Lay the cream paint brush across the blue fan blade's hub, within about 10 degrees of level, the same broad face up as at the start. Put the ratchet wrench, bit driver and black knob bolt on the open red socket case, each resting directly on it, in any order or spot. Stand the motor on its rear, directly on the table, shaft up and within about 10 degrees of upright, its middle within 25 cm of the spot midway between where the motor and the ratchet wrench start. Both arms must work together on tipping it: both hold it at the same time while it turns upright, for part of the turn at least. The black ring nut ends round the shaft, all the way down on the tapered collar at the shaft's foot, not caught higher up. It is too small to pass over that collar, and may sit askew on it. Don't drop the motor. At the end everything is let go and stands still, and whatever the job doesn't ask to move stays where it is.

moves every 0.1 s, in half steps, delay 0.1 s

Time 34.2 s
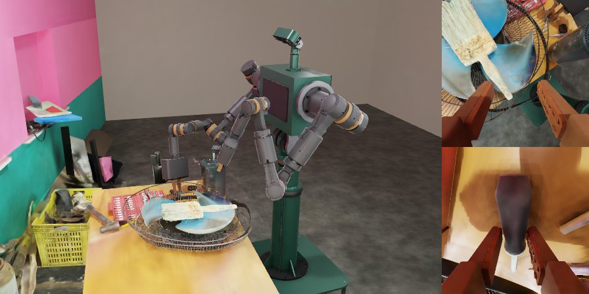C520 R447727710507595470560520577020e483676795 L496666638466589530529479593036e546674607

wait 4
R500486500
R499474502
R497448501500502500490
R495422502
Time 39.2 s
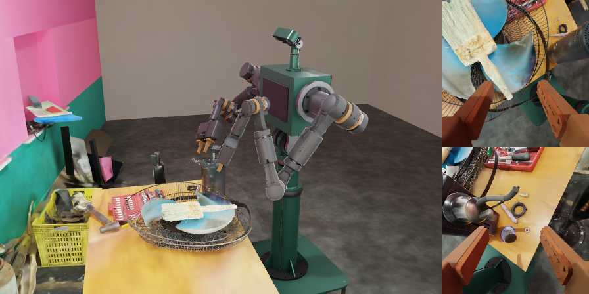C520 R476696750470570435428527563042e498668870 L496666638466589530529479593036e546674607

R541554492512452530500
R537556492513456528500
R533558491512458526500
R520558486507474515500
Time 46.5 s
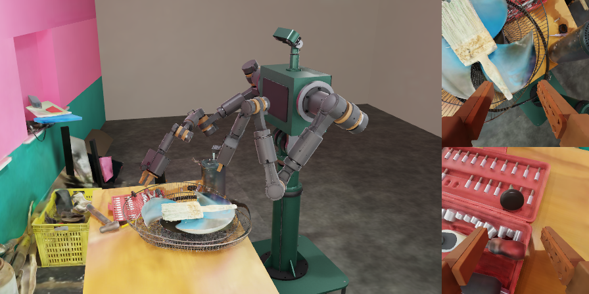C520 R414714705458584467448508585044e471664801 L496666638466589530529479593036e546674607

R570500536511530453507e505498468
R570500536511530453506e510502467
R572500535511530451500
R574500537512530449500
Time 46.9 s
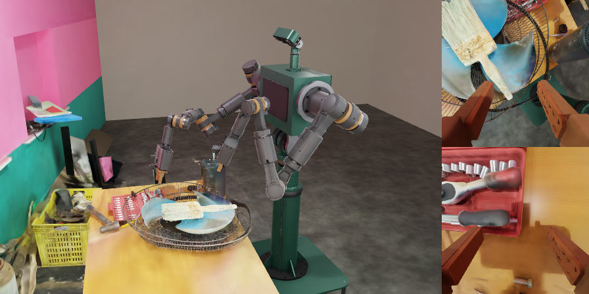C520 R430714714487598482474514596053e471662795 L496666638466589530529479593036e546674607

R571500539512530449500
R571500539512530449506
R569502538513532452506
R568506535512528455505e513518492
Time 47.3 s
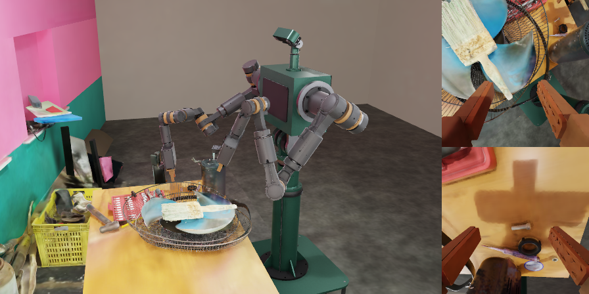C520 R446714723522597491503508600060e472662792 L496666638466589530529479593036e546674607

R567508533511526457500e518524498
R559524519506518470500
R548538509504510484500
R533532503503504492500
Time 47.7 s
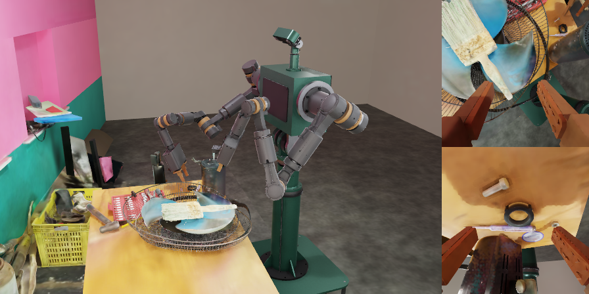C520 R458719728542590492518500598062e474666792 L496666638466589530529479593036e546674607

R517522500
R507510498
hold
hold
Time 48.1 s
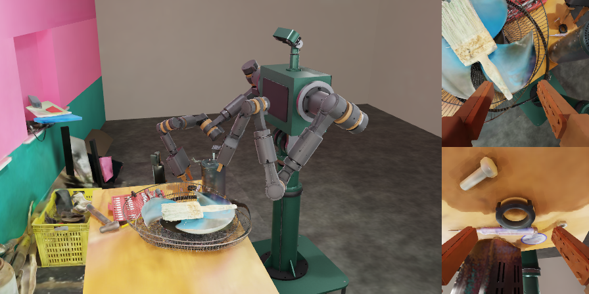C520 R461722727543590492518500598062e477669793 L496666638466589530529479593036e546674607

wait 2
R504508501
R508516501
R515526501499498502500
R517532500
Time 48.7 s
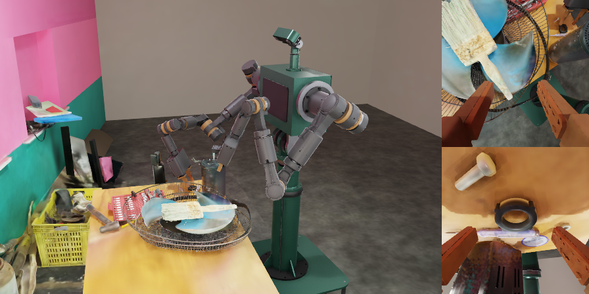C520 R462725727542590492518501598062e478670793 L496666638466589530529479593036e546674607

R513524498
R507516498
R504508499500500500463
R502500501500500500463
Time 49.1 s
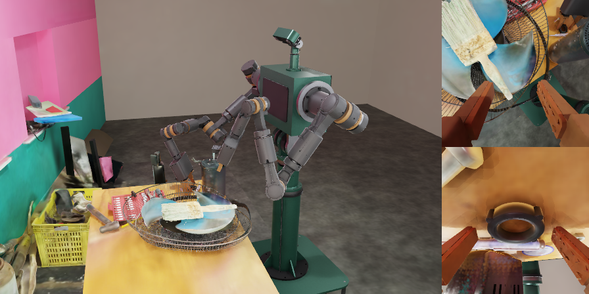C520 R464729727542590492518501598053e479672794 L496666638466589530529479593036e546674607

R499500502500500500473
R500500500500500500480
R500500500500500500480
R500500500500500500480
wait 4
R496488501
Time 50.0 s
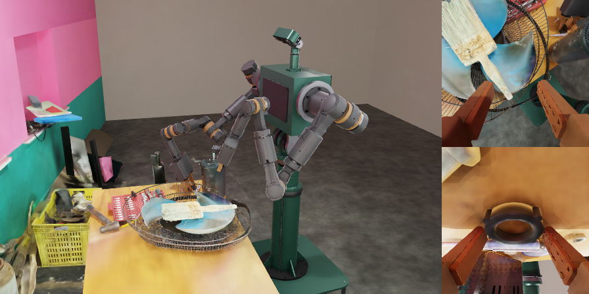C520 R464729727542590492517501598046e479672794 L496666638466589530529479593036e546674607

R489476500
R480450503
R473428503
R483406494
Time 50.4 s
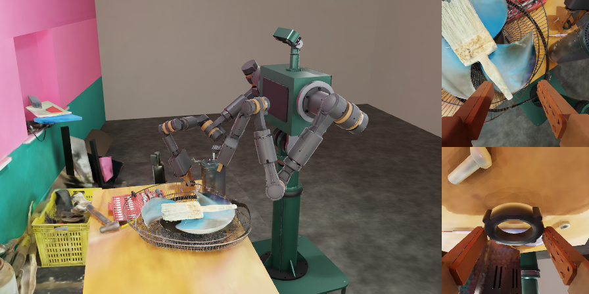C520 R461719728543590492517500598046e476668793 L496666638466589530529479593036e546674607

R498388487500504500490
R511384481497506501490
R522384476497506501490
R534386470500514500490
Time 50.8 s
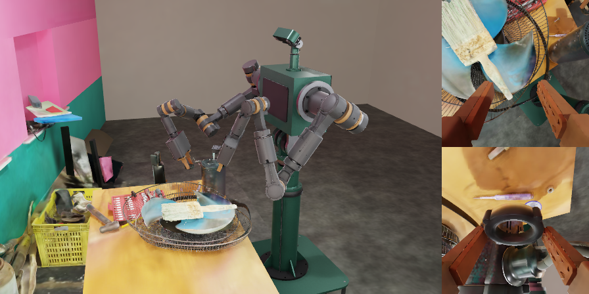C520 R463695725543590490522500598046e472661790 L496666638466589530529479593036e546674607

R545390465499522502490
R559398462497534501490
R568408459498544499490e525508456
R573422458498546499490e534512448
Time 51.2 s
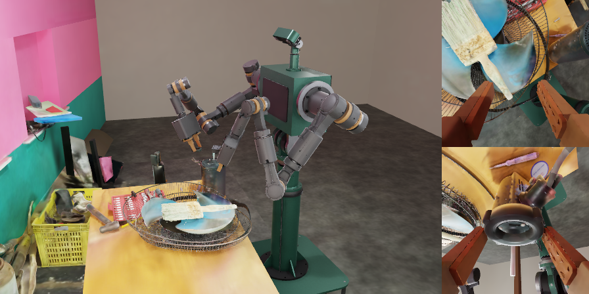C520 R475672717538590480548500588046e473658783 L496666638466589530529479593036e546674607

R575434459497544501490
R560466469497534501490
R552490474497522501490
R532508488500510500490
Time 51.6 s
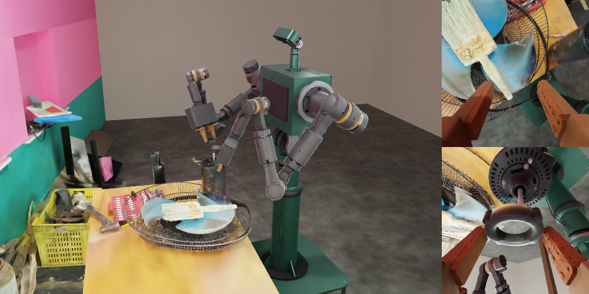C520 R488664710531590469570501572046e479661775 L496666638466589530529479593036e546674607

R517516495e523520489
R507510498e518514492
R503500497
R500500500
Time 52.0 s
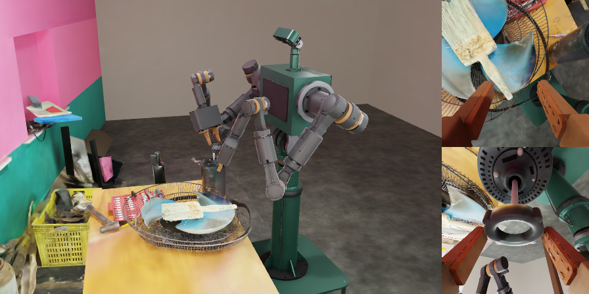C520 R490666709531590469570501572046e482664774 L496666638466589530529479593036e546674607

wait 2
R497512501
R497524503
R497538503
R499548502
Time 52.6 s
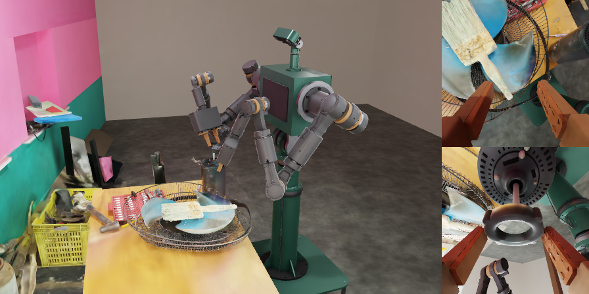C520 R490670709531590469570501572046e483667776 L496666638466589530529479593036e546674607

R501552503
R499554502
R499546502
R501538503
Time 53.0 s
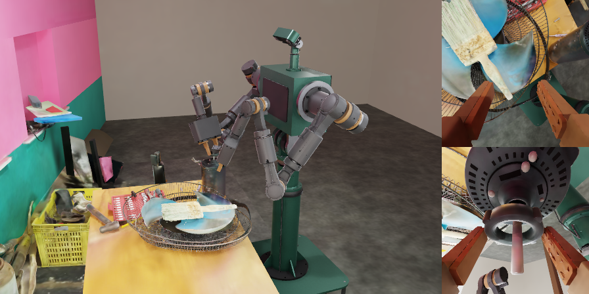C520 R490681709531590469570501572046e486672780 L496666638466589530529479593036e546674607

R502526501
R500516500
R500508500
hold
